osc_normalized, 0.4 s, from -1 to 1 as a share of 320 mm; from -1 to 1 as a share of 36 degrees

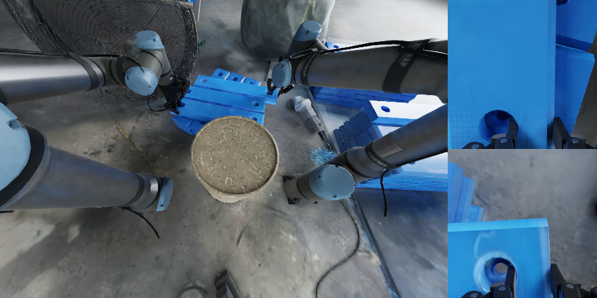R 515 -323 106, 15 -5 -99, -28 -96 0, 36. L 413 220 104, -1 0 -100, -96 29 1, 38. Camera -68 -3 630, 42 -3 -91, -3 -100 1

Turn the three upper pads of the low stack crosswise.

[-0.076, 0.001, 0.000, 0.001, 0.000, -0.124, 1.00, 0.051, 0.018, 0.000, -0.008, 0.003, -0.114, 0.99]
